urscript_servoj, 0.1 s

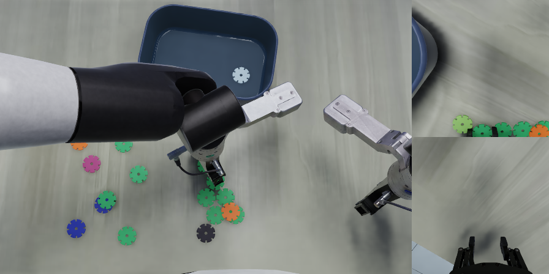R joints 107 72 -129 -124 112 64 -29, 274 -268 78, 0 0 -100, 64 -77 0, 42. L joints -94 7 126 -87 -125 51 23, 344 5 15, 0 0 -100, -87 -49 0, 32. Camera 149 2 858, 28 0 -96, -1 -100 -1
servoj([1.8730, 1.2648, -2.2502, -2.1659, 1.9601, 1.1233, -0.5088]) # right
rq_move(99) # right
servoj([-1.6450, 0.1148, 2.2003, -1.5266, -2.1794, 0.8920, 0.4003]) # left
rq_move(138) # left

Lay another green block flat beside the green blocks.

rq_move(98) # right
servoj([-1.6474, 0.1183, 2.1997, -1.5266, -2.1777, 0.8959, 0.3981]) # left
rq_move(168) # left
